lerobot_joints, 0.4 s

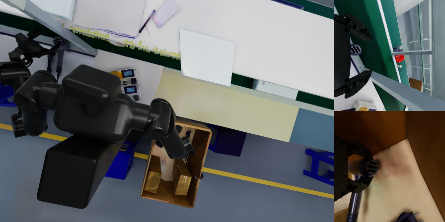R joints 36 -32 30 -47 -59 13 12, -238 -354 -119, -17 22 -96, -33 -93 -16, 70. L joints 43 15 41 -116 11 16 -52, 272 436 232, 75 -32 -58, -39 -92 0, 105. Camera 103 -179 1401, -8 -10 -99, 24 -97 8
{"right_j1.pos": 35.8, "right_j2.pos": -31.6, "right_j3.pos": 29.5, "right_j4.pos": -47.5, "right_j5.pos": -59.5, "right_j6.pos": 13.1, "right_j7.pos": 12.5, "right_grip.pos": 66, "left_j1.pos": 42.7, "left_j2.pos": 15.2, "left_j3.pos": 41.2, "left_j4.pos": -116.5, "left_j5.pos": 10.8, "left_j6.pos": 16.4, "left_j7.pos": -52.2, "left_grip.pos": 100}

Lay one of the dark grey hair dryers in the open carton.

{"right_j1.pos": 33.7, "right_j2.pos": -30.2, "right_j3.pos": 30.1, "right_j4.pos": -43.5, "right_j5.pos": -58.4, "right_j6.pos": 12.6, "right_j7.pos": 14.1, "right_grip.pos": 27, "left_j1.pos": 42.7, "left_j2.pos": 15.2, "left_j3.pos": 41.2, "left_j4.pos": -116.5, "left_j5.pos": 10.8, "left_j6.pos": 16.4, "left_j7.pos": -52.2, "left_grip.pos": 100}
